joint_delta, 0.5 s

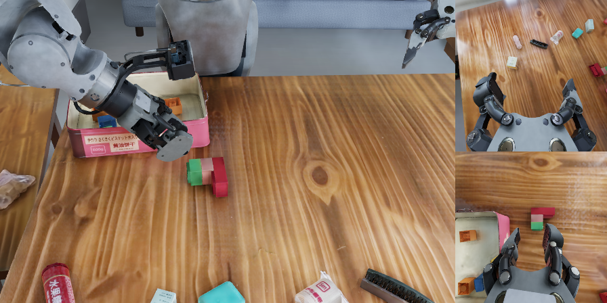R joints 4 -59 -40 -78 -30 -33 -7, 408 -39 76, -5 72 -69, 100 7 -1, 47. L joints 83 -84 -116 -117 62 -35 -69, 457 343 215, 78 -22 -59, -29 -96 -2, 121. Camera 992 -11 524, -78 6 -63, 6 100 1

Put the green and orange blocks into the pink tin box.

R469478513554481485482501
